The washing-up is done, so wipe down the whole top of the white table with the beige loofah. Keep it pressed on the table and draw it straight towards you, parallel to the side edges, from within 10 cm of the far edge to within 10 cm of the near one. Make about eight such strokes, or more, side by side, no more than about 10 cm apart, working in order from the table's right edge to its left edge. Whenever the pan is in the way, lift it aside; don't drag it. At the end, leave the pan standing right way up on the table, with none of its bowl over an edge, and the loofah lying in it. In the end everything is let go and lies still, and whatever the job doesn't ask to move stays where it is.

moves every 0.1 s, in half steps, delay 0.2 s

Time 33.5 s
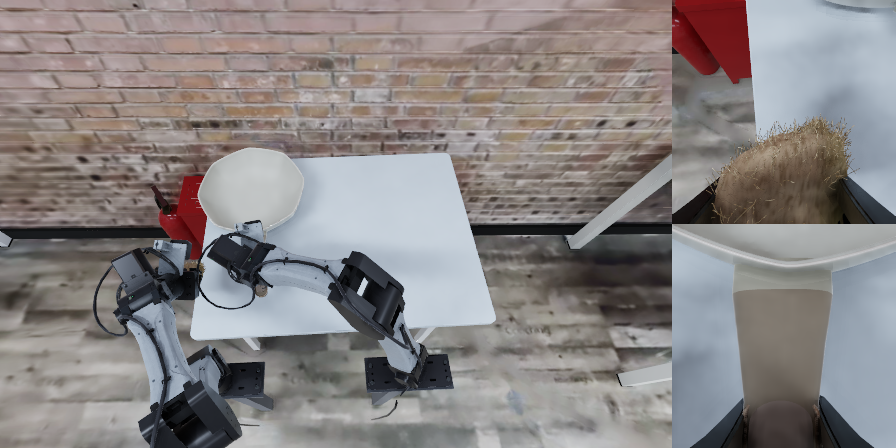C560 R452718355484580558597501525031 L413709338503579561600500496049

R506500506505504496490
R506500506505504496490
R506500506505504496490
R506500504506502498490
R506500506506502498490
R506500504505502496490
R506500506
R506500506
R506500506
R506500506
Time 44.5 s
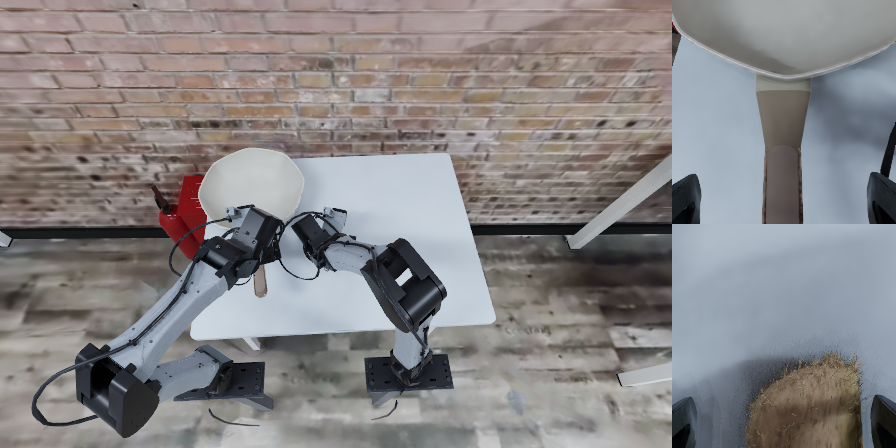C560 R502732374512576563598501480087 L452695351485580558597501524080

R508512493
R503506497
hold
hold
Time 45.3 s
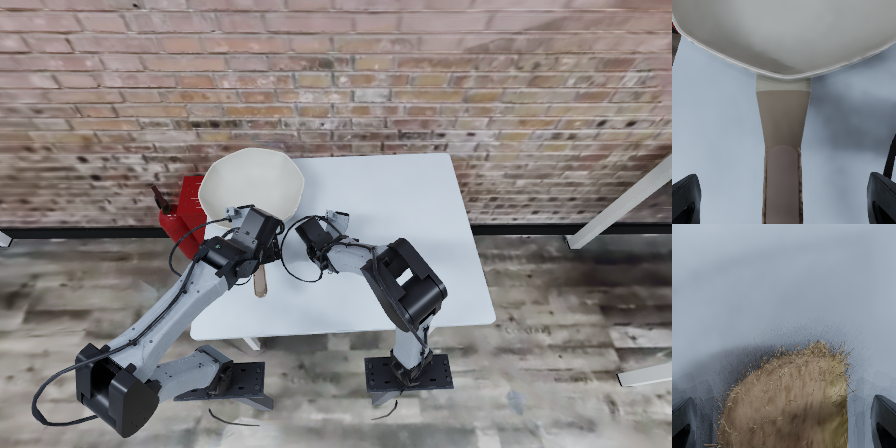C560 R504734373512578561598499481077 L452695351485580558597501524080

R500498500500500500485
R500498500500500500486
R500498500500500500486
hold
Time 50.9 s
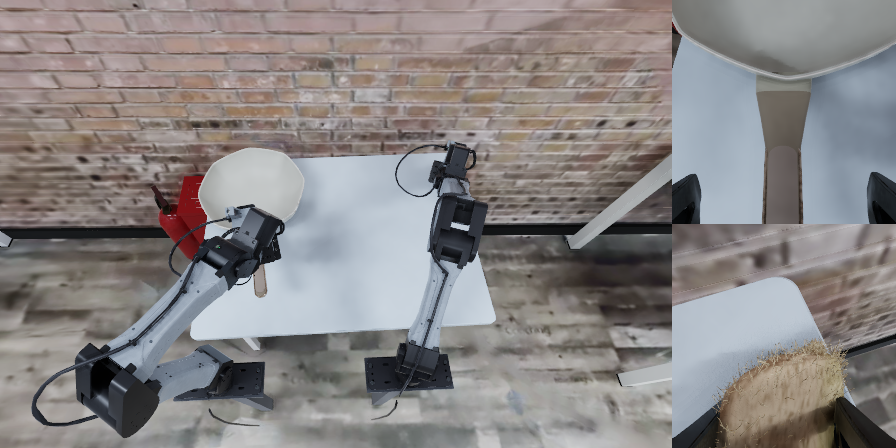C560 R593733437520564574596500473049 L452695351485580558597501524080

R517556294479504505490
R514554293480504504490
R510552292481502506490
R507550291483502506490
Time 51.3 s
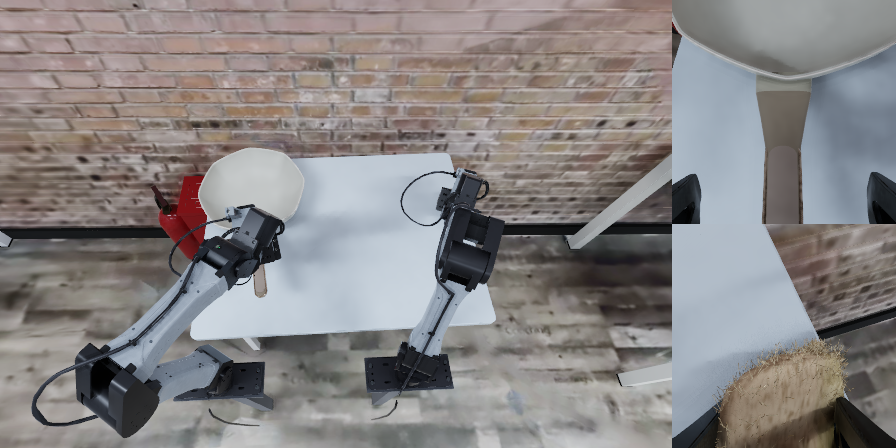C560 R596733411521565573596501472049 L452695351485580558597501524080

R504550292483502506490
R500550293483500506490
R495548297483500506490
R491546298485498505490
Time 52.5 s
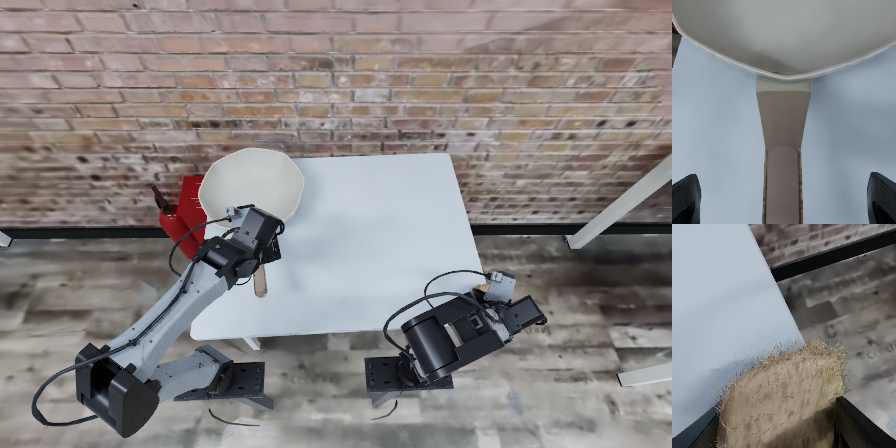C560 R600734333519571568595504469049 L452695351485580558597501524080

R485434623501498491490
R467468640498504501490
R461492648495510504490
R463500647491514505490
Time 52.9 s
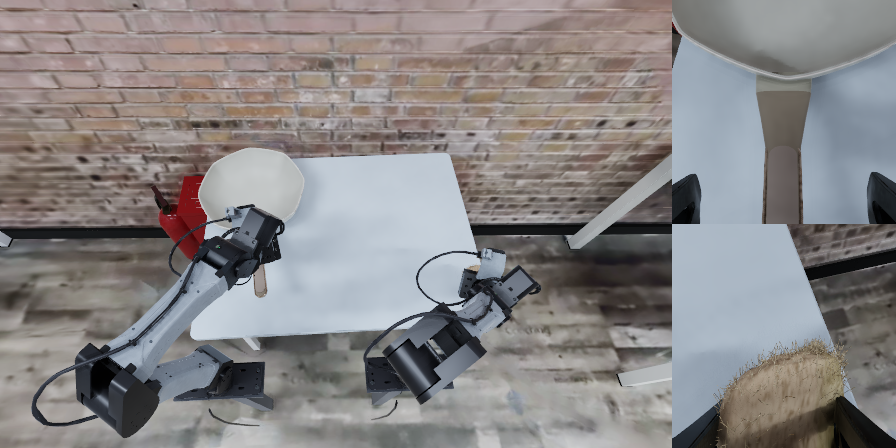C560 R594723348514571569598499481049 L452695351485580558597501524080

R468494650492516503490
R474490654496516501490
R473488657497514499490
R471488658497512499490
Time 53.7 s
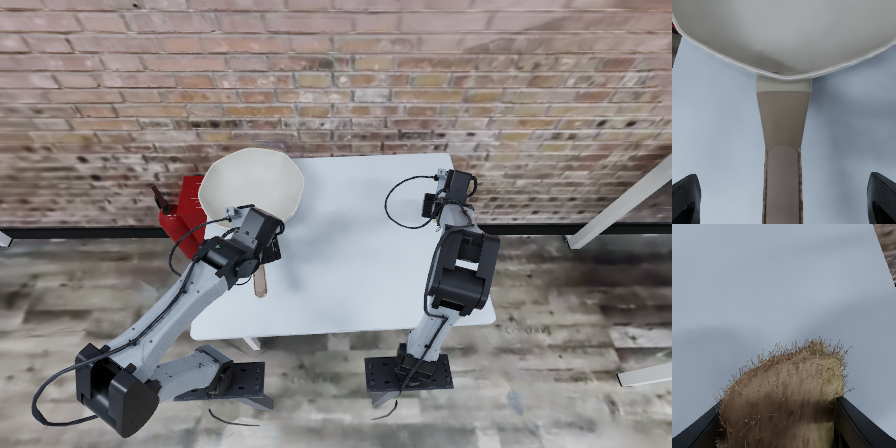C560 R576724403507578562599501487049 L452695351485580558597501524080

R487502663502506499490
R494506663504508499490
R501506635504508499490
R505504608504508499490
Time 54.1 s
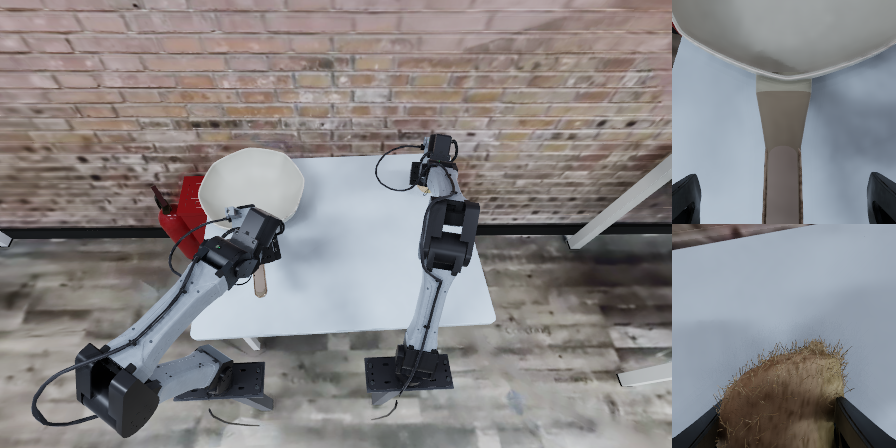C560 R571726432506580560599501489049 L452695351485580558597501524080

R508496561506508498490
R510488530508508497490
R509486508504506499490
R508484506504506499490
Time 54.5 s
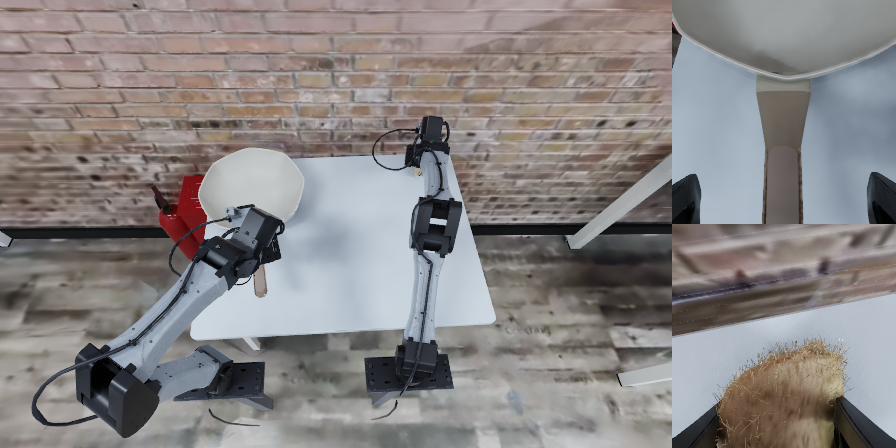C560 R571730449507580560599501488049 L452695351485580558597501524080

R506494500
R506502498
R506502498
R504502499
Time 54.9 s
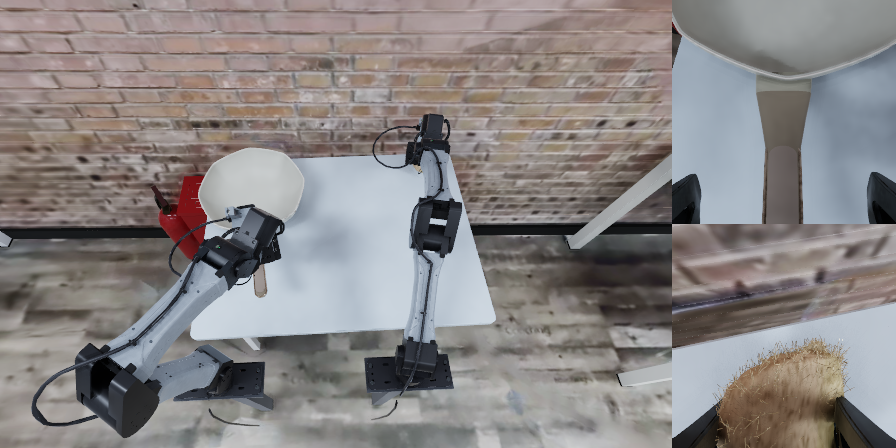C560 R571727450508578562599501486049 L452695351485580558597501524080

hold
hold
hold
hold
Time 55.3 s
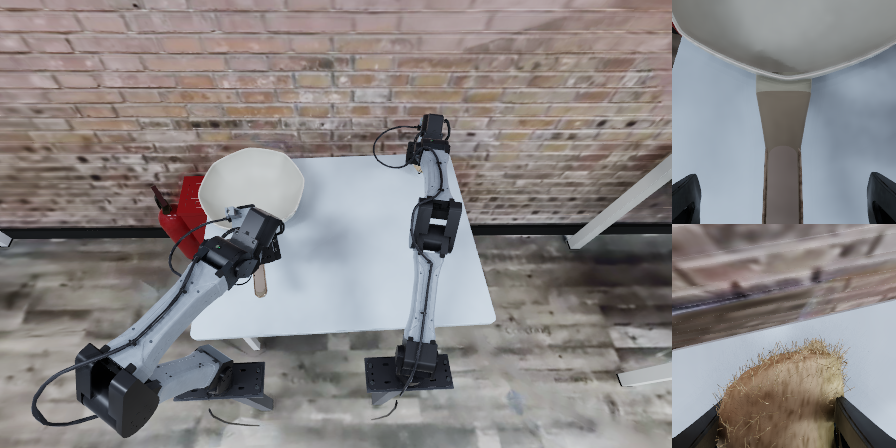C560 R572727450509578561599500485049 L452695351485580558597501524080

R499522498
R499540498
R499562496
R499568492
R499562492
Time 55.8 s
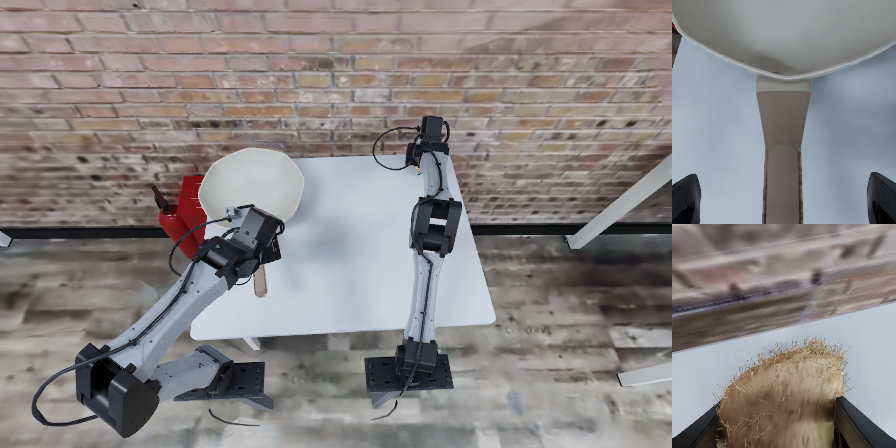C560 R572731450509578562599500485049 L452695351485580558597501524080

R499564490
R499554466
R500552439492500501490
R500552401488500502490
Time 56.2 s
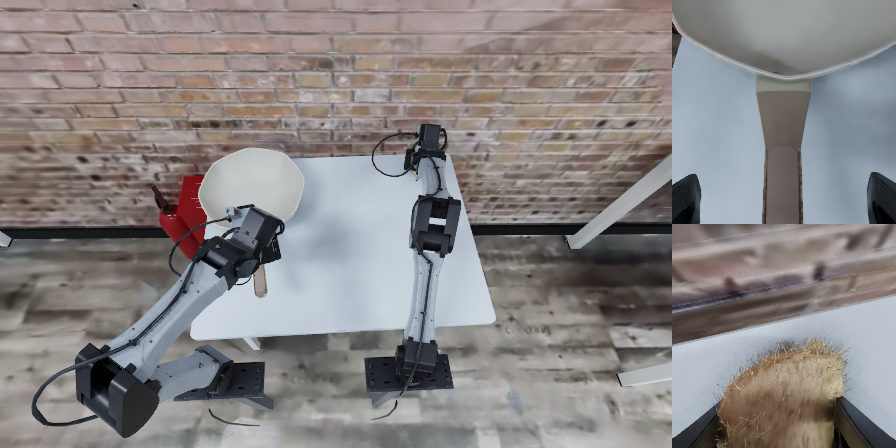C560 R572735451510576565599500485049 L452695351485580558597501524080

R503552370482498502490
R506552344480498503490
R508552330480498503490
R515550318480498503490
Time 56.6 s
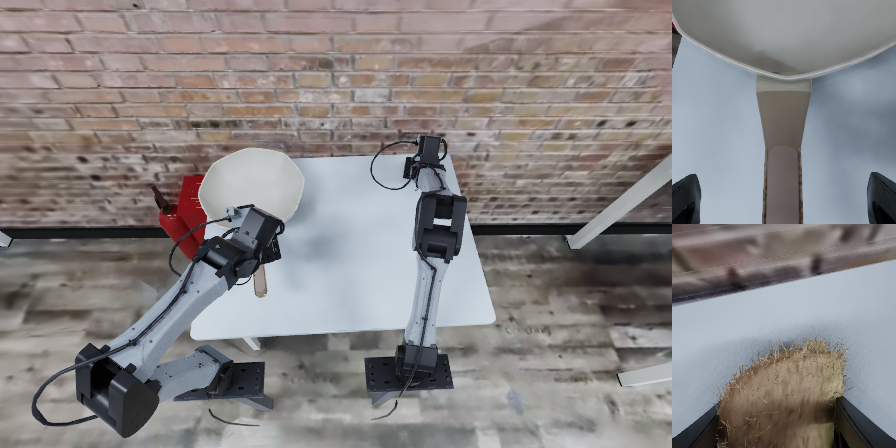C560 R571735441510572568599500485049 L452695351485580558597501524080

R516550311480498504490
R515548305480498504490
R512546304482498502490
R509546303482498502490
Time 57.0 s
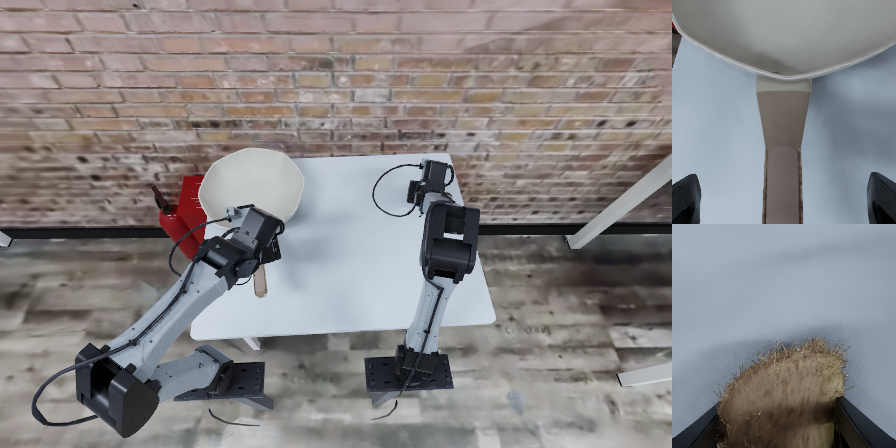C560 R572735417510573568599501485049 L452695351485580558597501524080

R508546303482498502490
R506544304484496503490
R504544306484496503490
R502542305484496503490
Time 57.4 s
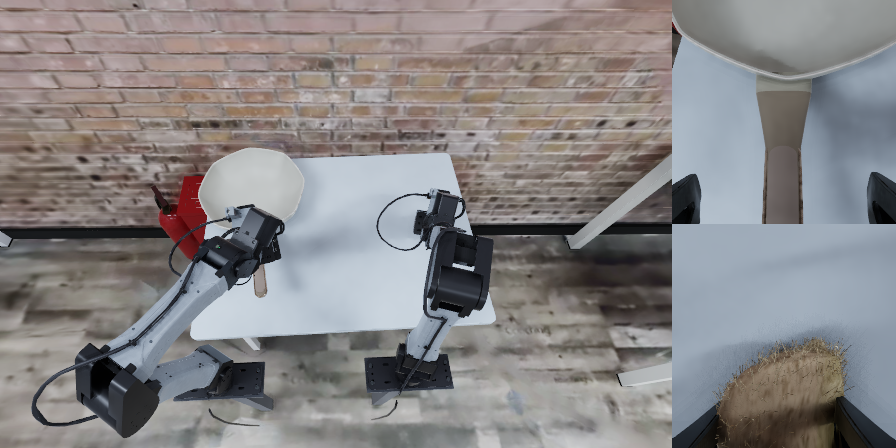C560 R574735391511573567599500484049 L452695351485580558597501524080

R498542306484494503490
R494540314486494503490
R490540320486492503490
R484540341487492504490
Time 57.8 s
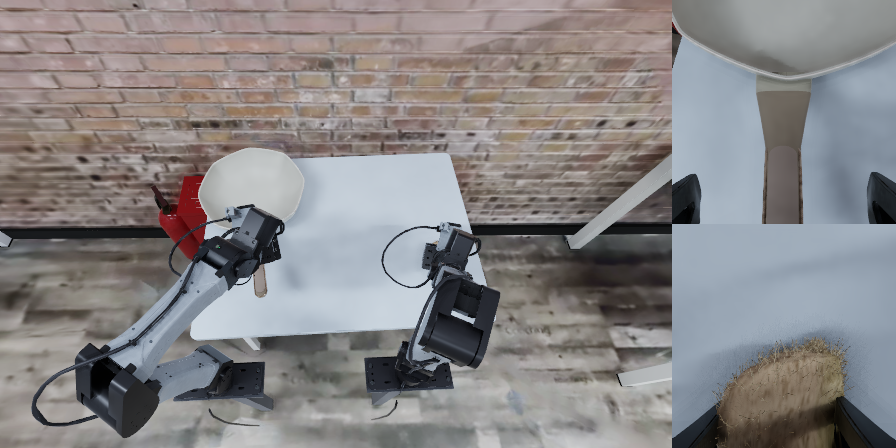C560 R577735364512573567598500482049 L452695351485580558597501524080

R481538361489490504490
R477538381491488503490
R477538394492488501490
R474494429492488501490
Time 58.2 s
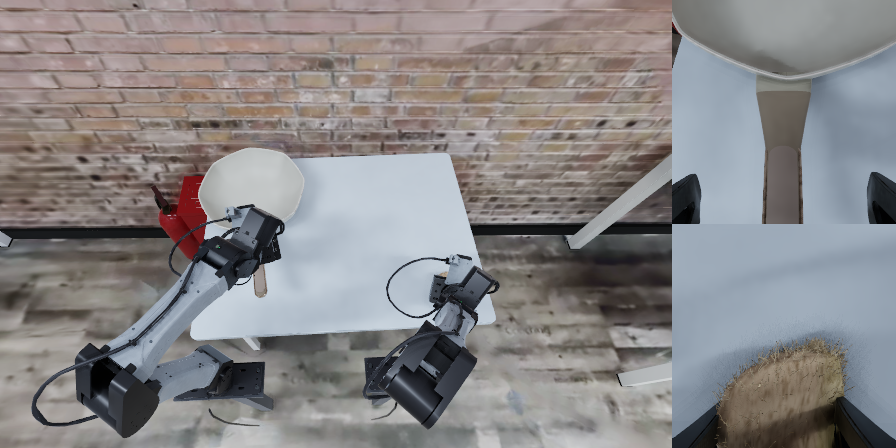C560 R579735341513575565598501480049 L452695351485580558597501524080

R473450456492488501490
R476428523497488497490
R490416584505490490490
R481434633506494492490
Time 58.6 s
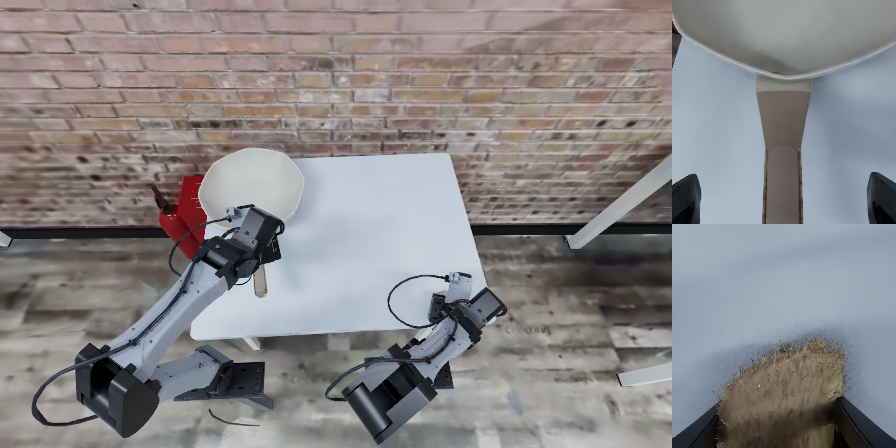C560 R575733330507580559598504483049 L452695351485580558597501524080

R471464651502504499490
R462486656499510503490
R464490656499512503490
R466482663502510499490
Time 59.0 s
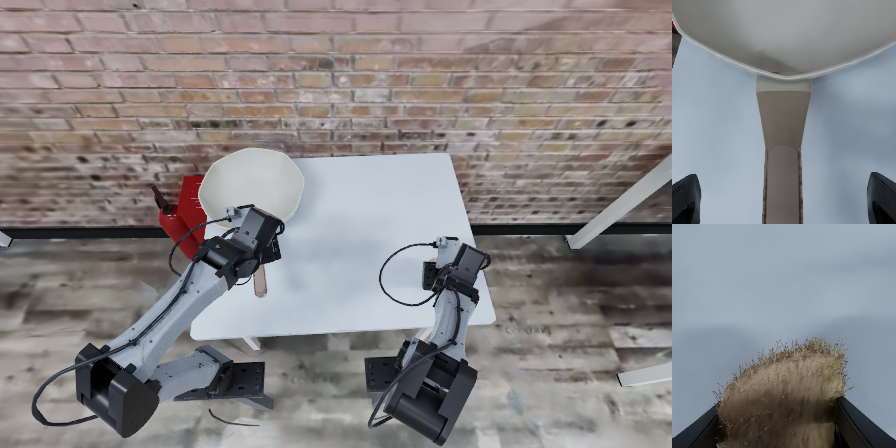C560 R569725352502580560600500496049 L452695351485580558597501524080

R465480666502508499490
R462478669504504499490
R458476670506502500490
R458480670504500501490
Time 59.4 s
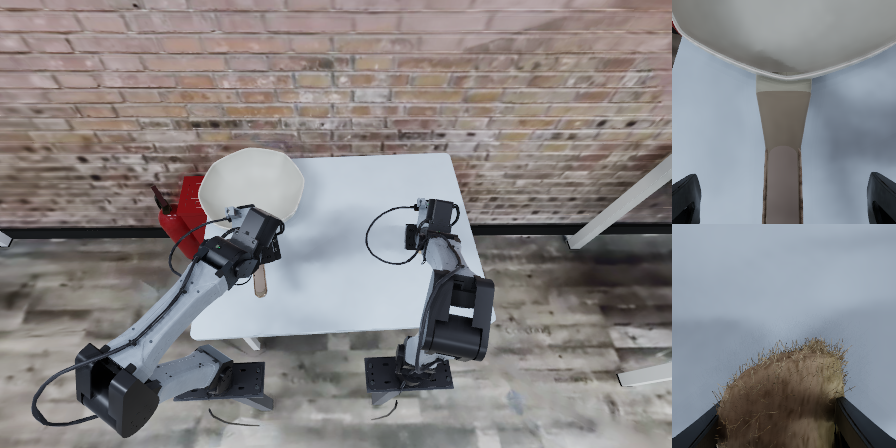C560 R561726379501582557600501497049 L452695351485580558597501524080

R458484668503498501490
R463488671
R467490672506498500490
R477494670508500499490
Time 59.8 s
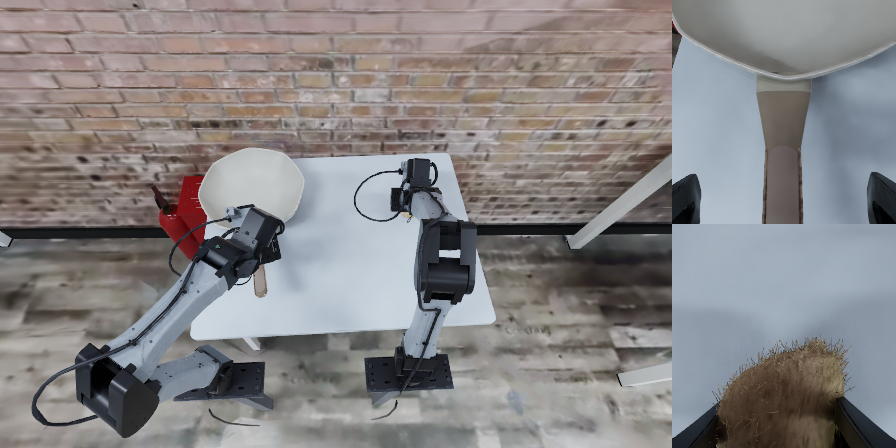C560 R553726408500583556600501499049 L452695351485580558597501524080

R485500670508500499490
R493500642508500499490
R497498615508500499490
R497490566508500499490
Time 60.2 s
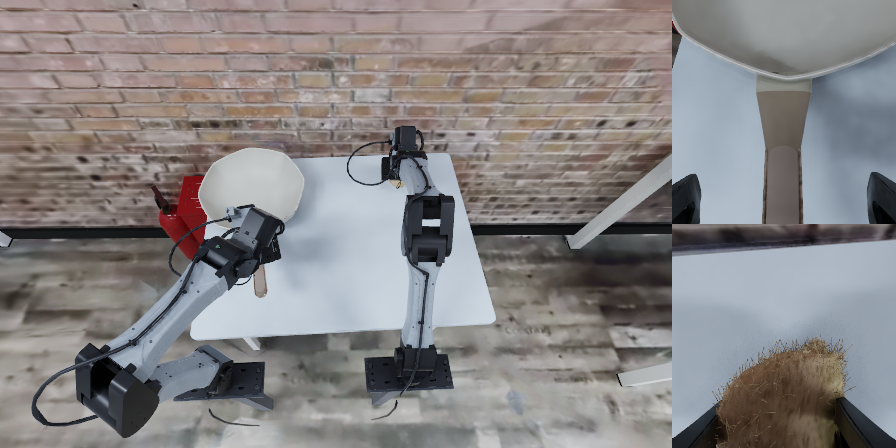C560 R549728437499583556600501500049 L452695351485580558597501524080

R495482535511500501490
R496480512506500500490
R497480509
R497480509
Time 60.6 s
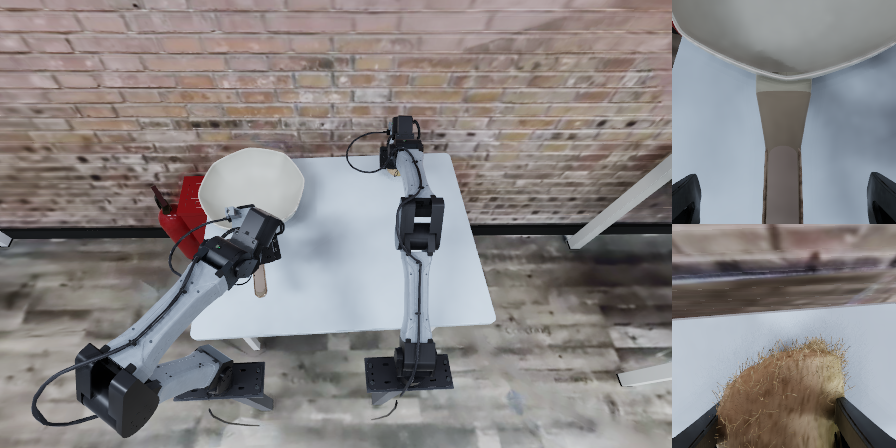C560 R549730447500582557600500500049 L452695351485580558597501524080

R497488505
R497488505
R499490504
R499492504
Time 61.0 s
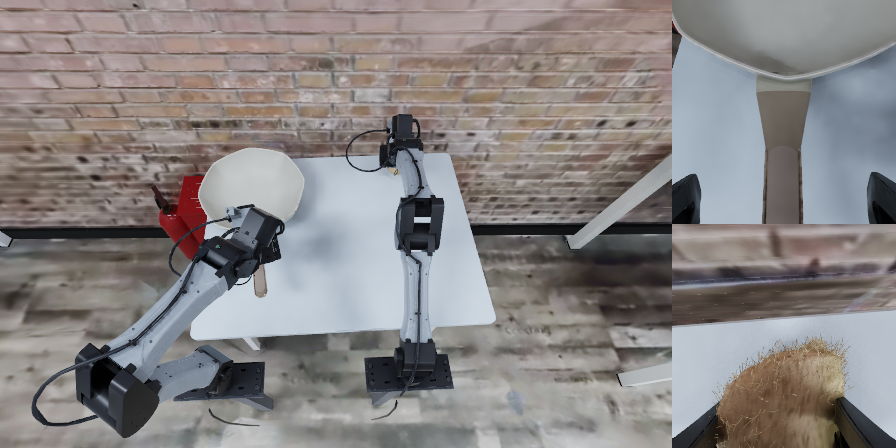C560 R549729448500581558600500500049 L452695351485580558597501524080

hold
hold
hold
R500518500
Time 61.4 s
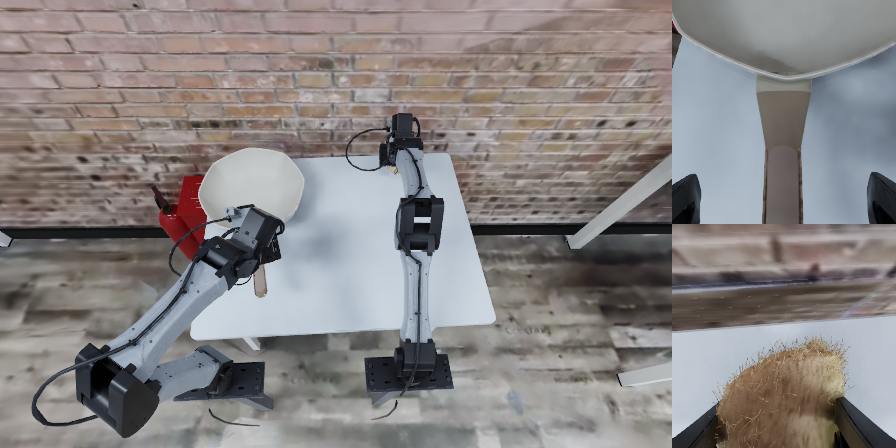C560 R549728448500581559600500500049 L452695351485580558597501524080

R500538500
R501560496
R501584483490500501490
R501580483492500501490
R501578483492500501490
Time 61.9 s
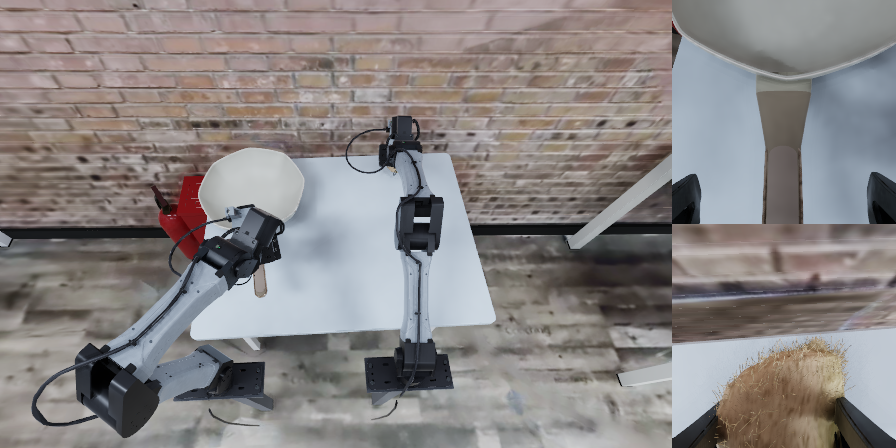C560 R549730450500578562600500500049 L452695351485580558597501524080

R502570457489500499490
R503558434487500500490
R503548391483500499490
R505550359479500501490
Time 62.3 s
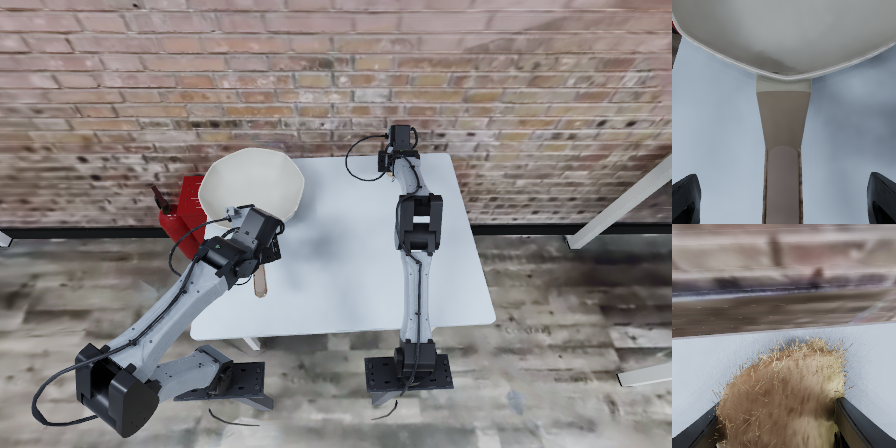C560 R549736450500576565600500500049 L452695351485580558597501524080

R509550332477500499490
R510550317477500499490
R511550308477500499490
R515550305477500501490
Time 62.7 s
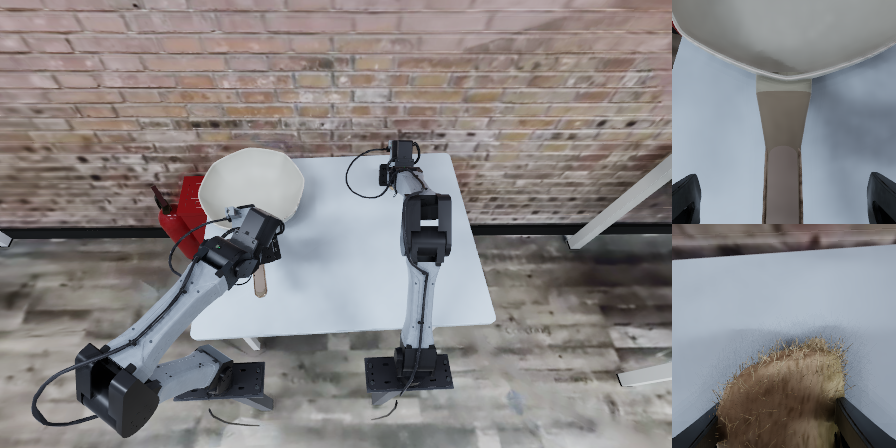C560 R549735431500576565600500500049 L452695351485580558597501524080

R516548305477500501490
R514546303477500501490
R516546305479500501490
R516544305479498501490
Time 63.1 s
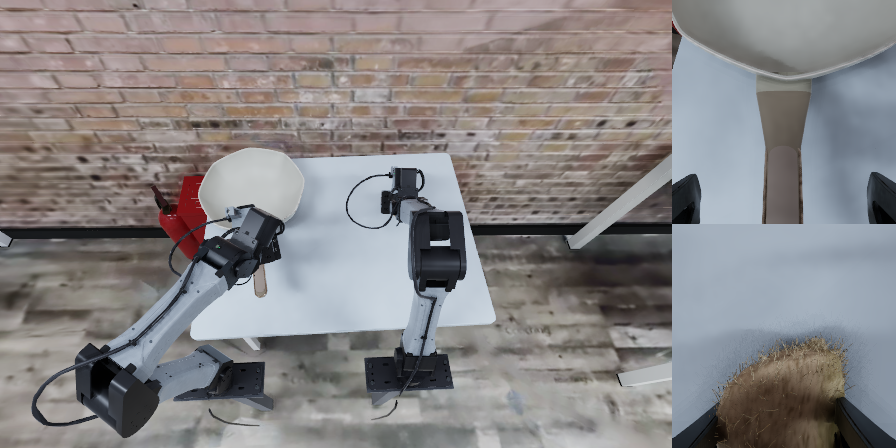C560 R549735408500577563600500500049 L452695351485580558597501524080

R516544305479498501490
R515544305479498501490
R513542306481498500490
R511542306481498500490
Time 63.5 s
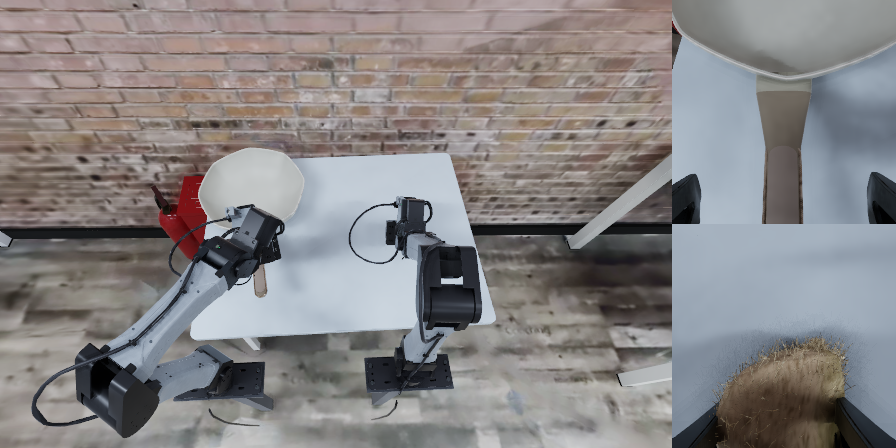C560 R551735382500579561600500499049 L452695351485580558597501524080

R508540318481496500490
R506540331484496501490
R502540356484496501490
R500540374485496501490
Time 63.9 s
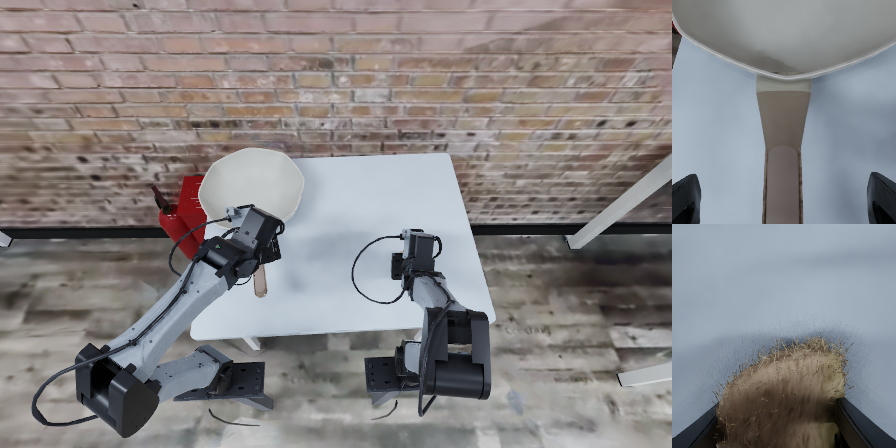C560 R553735354501581559600500498049 L452695351485580558597501524080

R498540393486496503490
R499540403488496502490
R498540412488494502490
R496540419488494502490
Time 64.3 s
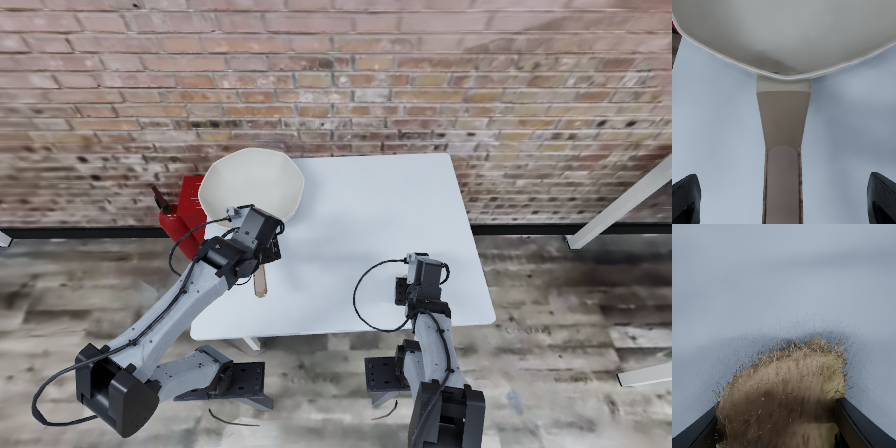C560 R554735339502582558600500498049 L452695351485580558597501524080

R493496441488494502490
R491454461490494501490
R487430523496494501490
R484418585508494499490
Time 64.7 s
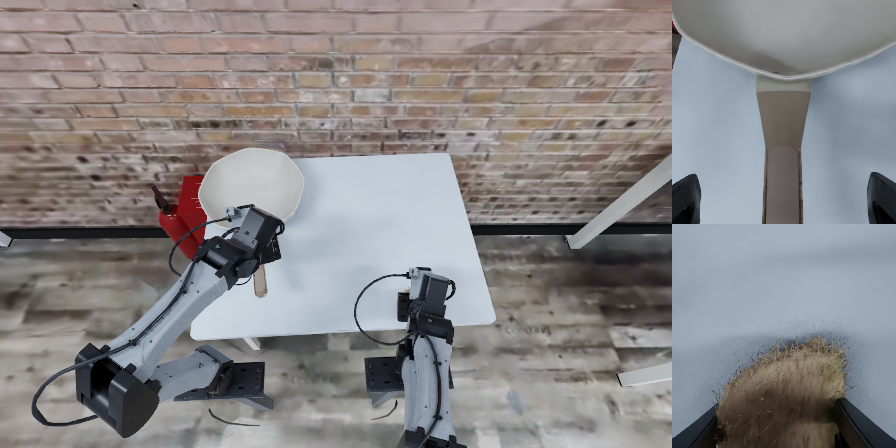C560 R554735330501585553600500498049 L452695351485580558597501524080

R469448628506494500490
R460480644503498501490
R454498651501500502490
R454502651501500502490
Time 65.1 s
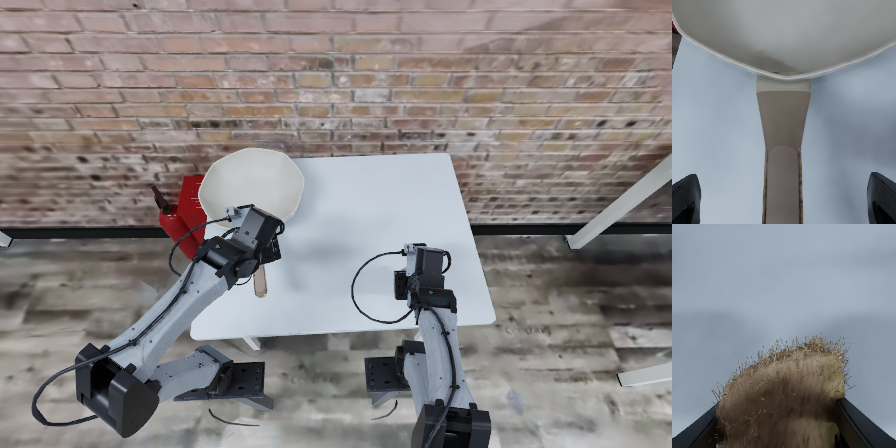C560 R549723345497584555600500506049 L452695351485580558597501524080

R454492657504500501490
R454492659507498502490
R453492661507496502490
R452492660506496500490
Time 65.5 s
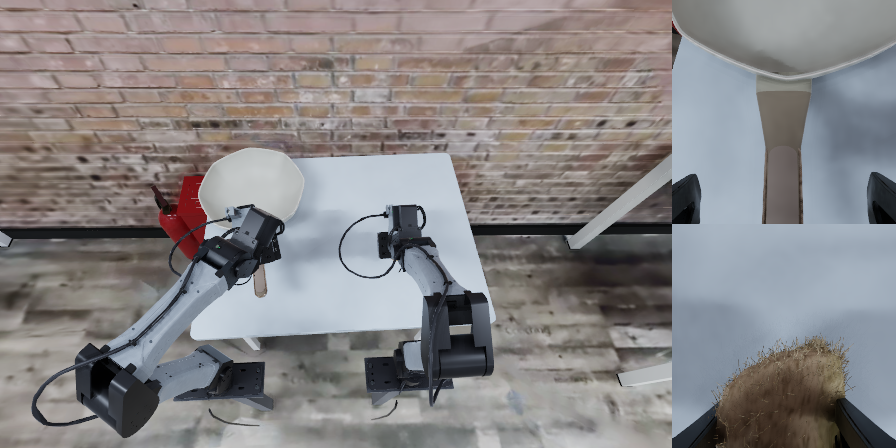C560 R541724372495584554600501509049 L452695351485580558597501524080

R451492662506494500490
R453494661506494500490
R463502660504494501490
R468508661504494501490
